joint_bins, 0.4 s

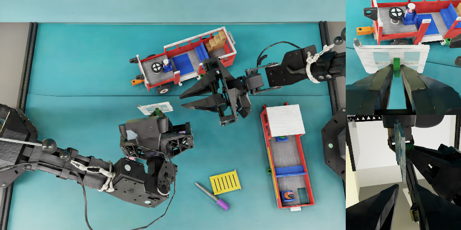R joints -27 13 45 130 58 26, 84 -15 152, -23 96 -17, -97 -23 2, 16. L joints -16 27 7 58 87 -139, 58 50 134, 88 1 -47, 10 -98 17, 6. Camera -149 8 809, 29 1 -96, 0 -100 -1

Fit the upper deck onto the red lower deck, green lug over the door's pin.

124 81 137 76 84 153 93 128 128 128 128 128 128 0
